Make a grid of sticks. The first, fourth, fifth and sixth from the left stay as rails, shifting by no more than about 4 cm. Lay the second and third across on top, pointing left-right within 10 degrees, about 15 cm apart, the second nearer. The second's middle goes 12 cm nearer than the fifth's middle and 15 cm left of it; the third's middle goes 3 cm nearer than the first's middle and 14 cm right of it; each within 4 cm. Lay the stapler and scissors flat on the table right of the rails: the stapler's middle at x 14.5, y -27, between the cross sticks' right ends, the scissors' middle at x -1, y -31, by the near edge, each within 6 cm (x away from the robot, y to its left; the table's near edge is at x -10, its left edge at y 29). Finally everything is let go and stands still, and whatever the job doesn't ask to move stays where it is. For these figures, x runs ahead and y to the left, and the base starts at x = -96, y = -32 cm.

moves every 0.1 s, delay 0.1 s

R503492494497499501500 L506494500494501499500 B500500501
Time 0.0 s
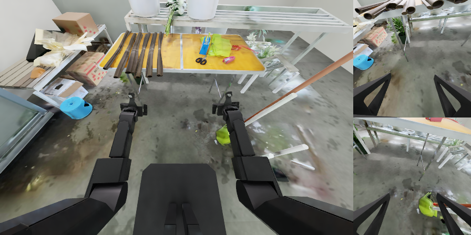C560 R575628352510553584599484498099e580605234 L436628350489552585599515504099e434605232

R506485487494499502500 L514489500488501497500
R512470482495499502500 L521472507489502496500
R517465478494498503500 L527462511488504496500
R517461476493498502500 L532464510487505496500
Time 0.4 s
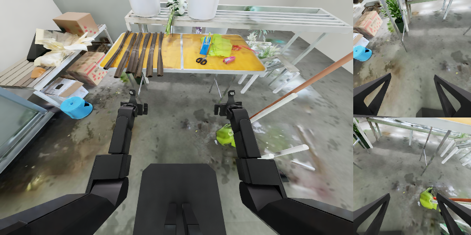C560 R575623346505563577599488503099e583604232 L438627348490571570599514500099e434605237

R519460476493498501500 L533467509487504495500
R515459477494497502500 L534470508486504495500
R517461476493497501500 L534470507485505496500
R515461475493497502500 L537469509485506496500
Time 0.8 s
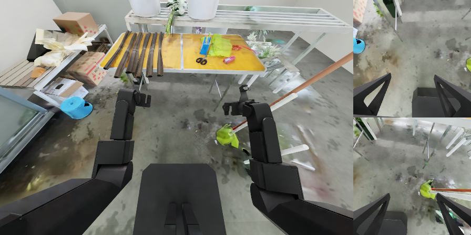C560 R580611336499575566599493509099e591601230 L447617348495587549599509494099e434601252

R516461476493497501500 L541471510485506496500
R513464482495497500500 L542477511488505498500
R512469486496498500500e537479503 L514489503485504511500e417397581
R509470489497498501500e542474504 L512494502484502510500e458407571
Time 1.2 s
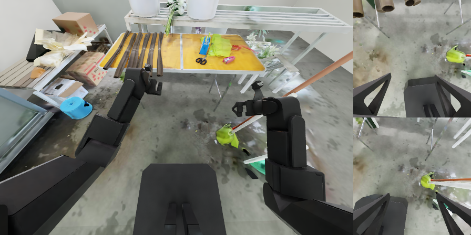C560 R585601325493584555599499514099e600597229 L466604353509593536599495486099e422585273

R508477493498497496500 L513497503490502508500e489440547
R500477497500498499500 L517493509497502506500
R496476496499497501500e543463508 L526497505494500502500
R504469494499496497500e552451509 L539493507494502501500e527470533
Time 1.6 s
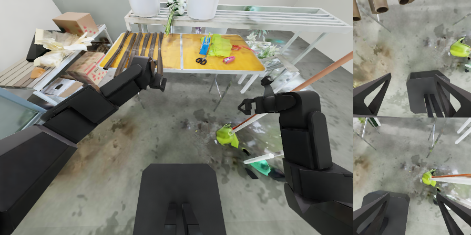C560 R587595322491586551599502514099e611590230 L470600354503597525599501485099e413563290

R504475497500497497500 L530487511
R497477499501497498500 L523477508499501501500
R493475499e522470513 L520471504496500500500
R498471501502498499500e525465513 L515463508
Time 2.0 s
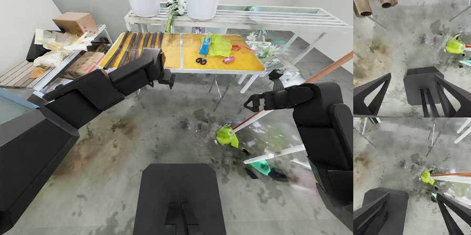C560 R588586320491587548599502516099e626575233 L481594356504599517599499484099e420551301

R502475501502498497500 L509467507e505461515
R496489500 L505491498e503480507
R493495500e504494504
R495497499e504494502 L502501498
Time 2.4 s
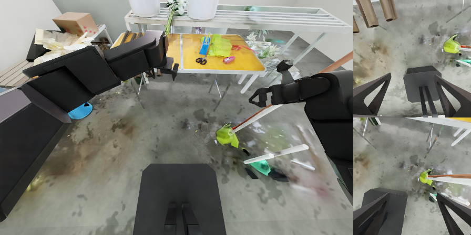C560 R589580321492587549599500516099e632567236 L485584358504598517599499483099e422538306

R497495499 L501501498
R498494500 L502501498
R497495500
R498497500
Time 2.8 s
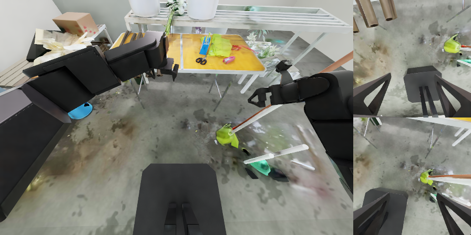C560 R588579321492587549599500517099e633566236 L485584358503599517599499483099e422538306

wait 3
B505502502
B510503503
B514505503
B518506503
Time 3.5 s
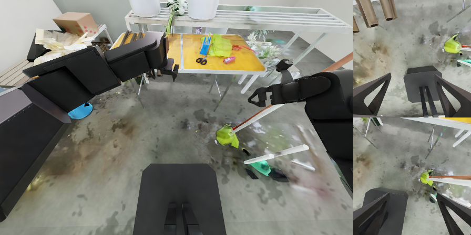C560 R588579321491587549598500518099e633566237 L485584358503598517599500483099e422538307

B520507503
B520507504
B520507503
B520507503
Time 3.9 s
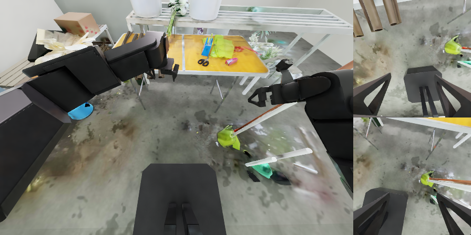C559 R587581319492587549599500517099e631568234 L484587357504598517598500482099e421540306

B520507503
B520507504
B520507504
B520507503
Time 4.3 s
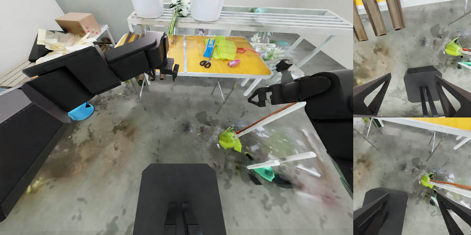C560 R589581324491587549598500518099e634568240 L486587361503598517599500483099e423540309

B520507503
B520507503
B520507503
B519507503
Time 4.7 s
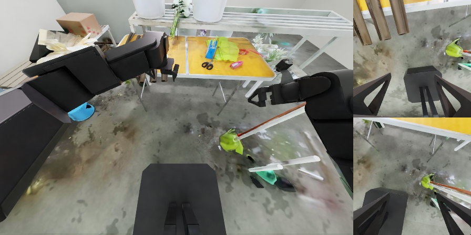C560 R587582319492587549599500517099e631569235 L484588357504598517598500482099e421541307

B519507504
B519507504
B520507504
B520507503
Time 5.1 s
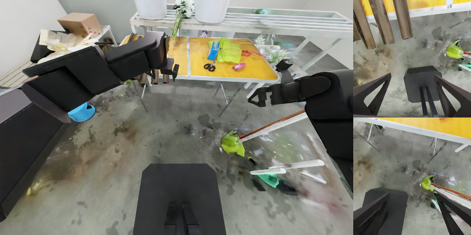C560 R585579322492587549599500517099e629566238 L483585360504598517598500482099e419538309

B520507503
B520507503
B520507503
B520507503
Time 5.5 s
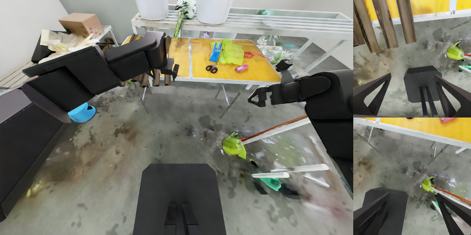C560 R587585317492587549599500516099e630572232 L484590356504598517598500481099e421544305

B520507504
B520507504
B520507503
B520507503
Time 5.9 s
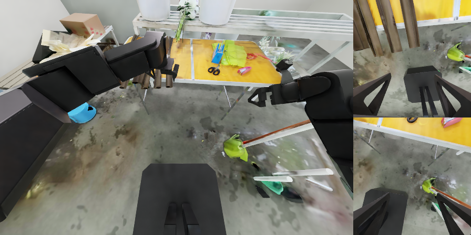C559 R585578322491587549598500518099e629566238 L481584359503598517598500483099e419538308

B519507503
B519507504
B519506504
B520506503
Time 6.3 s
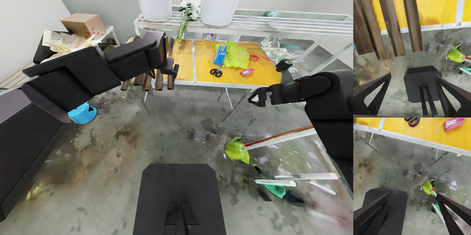C559 R584582323492587549599500517099e628569239 L481587361504598517598500482099e418541310

B520506503
B520507503
B520507503
B520507504
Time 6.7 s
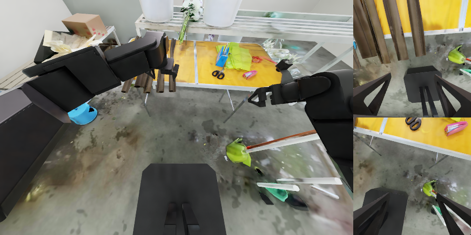C560 R587586318492587549599500517099e631573234 L484591356503598517598500482099e421545305

B520507504
B520507503
B520507503
B520507503
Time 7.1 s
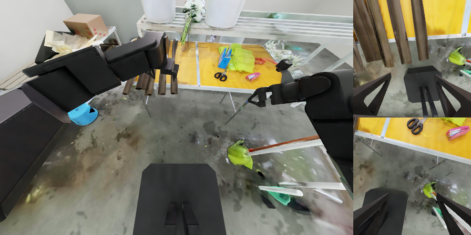C560 R588580321492587549598500518099e633567237 L485586358503598517598500483099e422539307

B520507503
B520507504
B520507504
B520507504
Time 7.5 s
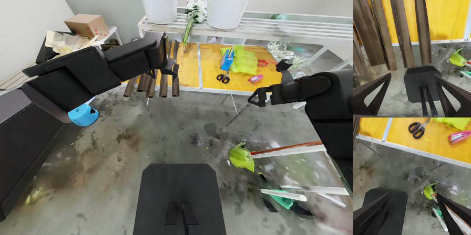C560 R587580319492587549599500517099e631567234 L484586356503598517598500482099e421539305

B519507503
B519507503
B519507503
B520506503
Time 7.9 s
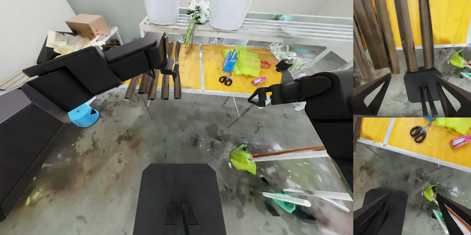C560 R587581321491587549598500518099e633568237 L484587357503598517599500483099e421540306

B520506503
B520506504
B520507504
B520507503
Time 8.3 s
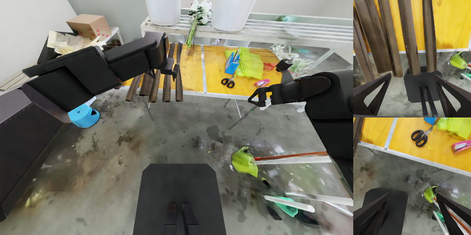C560 R588581321492587549598500517099e632569237 L484587358503598517598500482099e421541307

B520507503
B520507503
B520507503
B520507504
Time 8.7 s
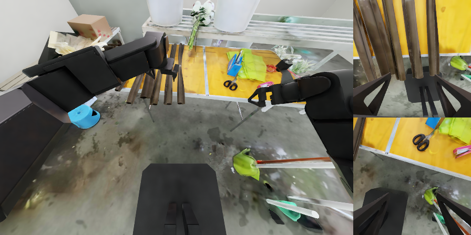C560 R589582320491587549598500518099e634569236 L486588357503598517599500483099e423541305

B520507504
B520507504
B520507503
B519507503
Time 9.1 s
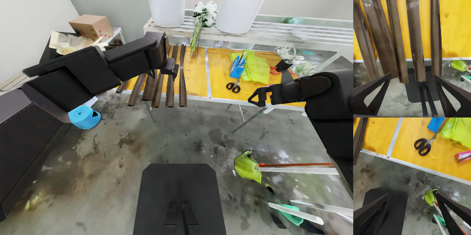C559 R588580323492587549598500517099e632567238 L484585360503598517598500482099e422539309

B519507503
B519507503
B520506503
B520506504
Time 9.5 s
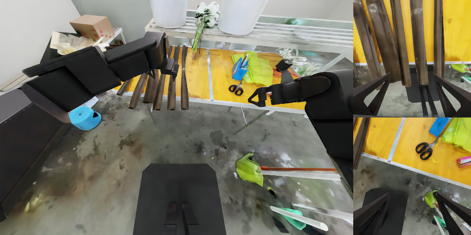C560 R586578320492587549598500518099e631565236 L483583356503598517598500483099e420537305

B520506504
B520507503
B520507503
B520507503
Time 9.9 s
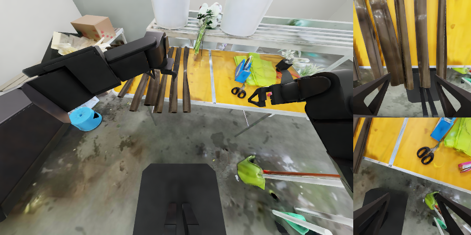C560 R589581319491587549598500518099e634569235 L486587355503598517599500483099e423541304

B520507504
B520507504
B520507503
B520507503
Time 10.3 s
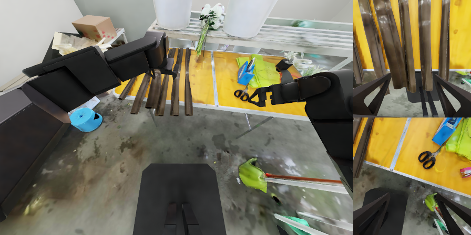C559 R586578324492587549598500518099e631565240 L483584361503598517598500483099e420537309

B520507503
B520507503
B520506504
B520506504
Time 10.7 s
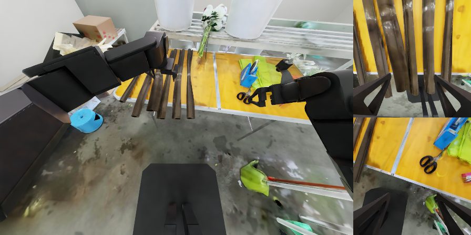C560 R590584320492587549599500517099e634571236 L487590358504598517598500482099e424543307

B520506503
B520507503
B519507503
B519507503
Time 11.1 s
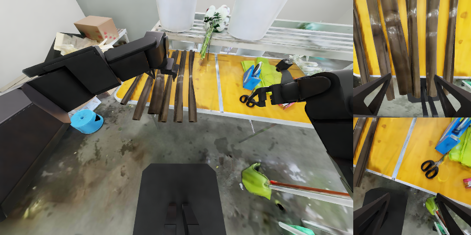C559 R585577320492587549599500516099e629564236 L482582359504598517598500481099e419536308

B519507504
B520507504
B520507503
B520507503
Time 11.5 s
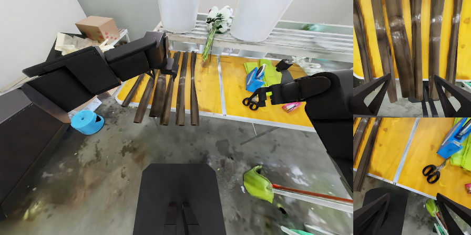C560 R586580321492587549599500516099e630568236 L484586359504598517598500481099e420540308

B520507503
B520506503
B520506504
B520506504
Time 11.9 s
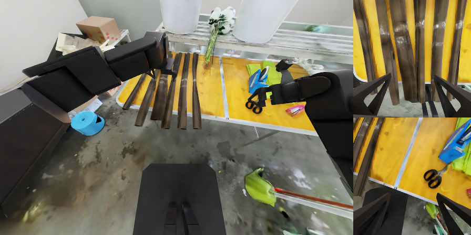C560 R587581320492587549599500517099e632568236 L484586357503598517598500482099e421540306

B520507504
B520507503
B520507503
B520507503
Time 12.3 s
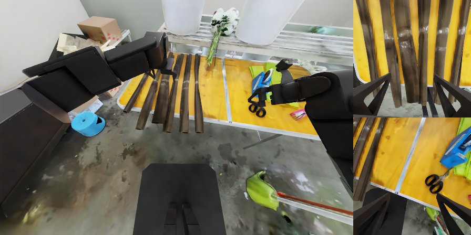C560 R587580320492587549599500517099e631567236 L484586358504598517598500482099e421539307

B520507503
B520507503
B520507503
B520506504
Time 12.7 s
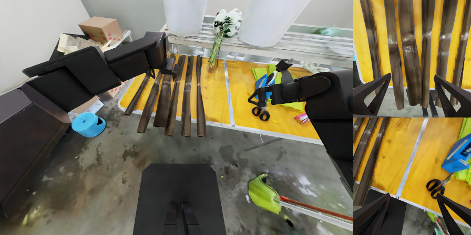C560 R586585318491587549598500518099e631572234 L483591354503598517599500483099e420544303

B520506504
B520506504
B520507503
B520507503
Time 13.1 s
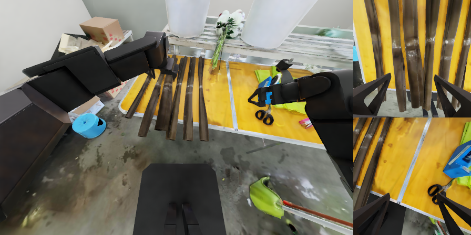C559 R586581321491587549598500518099e631568237 L482586357503598517599500483099e420540306

B520507503
B520507503
B519507503
B519507503
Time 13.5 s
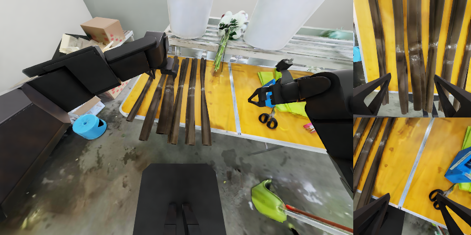C559 R587578321491587549598500518099e632565237 L484584358503598517598500483099e421537306

B519506504
B520506504
B520506504
B520507503
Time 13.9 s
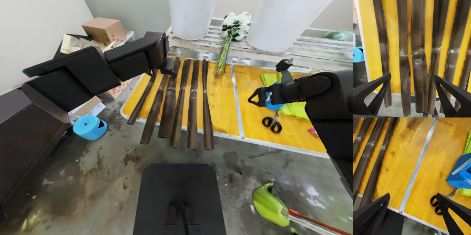C560 R589579319491587549598500518099e634566235 L486585356503598517599500483099e423538304

B520507503
B520507503
B520507503
B520506503
